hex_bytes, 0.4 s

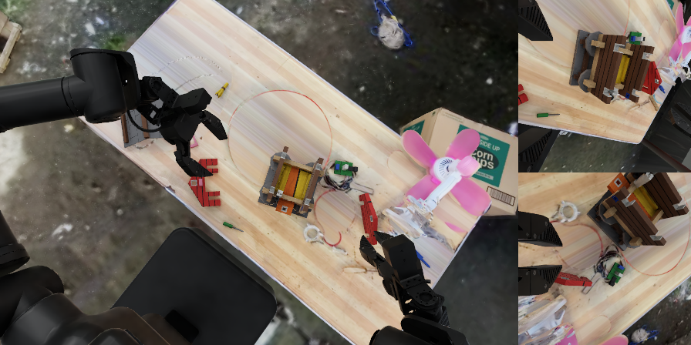R 280 792 -29, -9 88 46, 93 -9 35, 26. L -101 782 173, 55 73 -40, -27 -30 -92, 108. Camera 985, 0 98 18, 100 0 0

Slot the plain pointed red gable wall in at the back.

6ED98C9477E686BA08C2080080080080080080000A
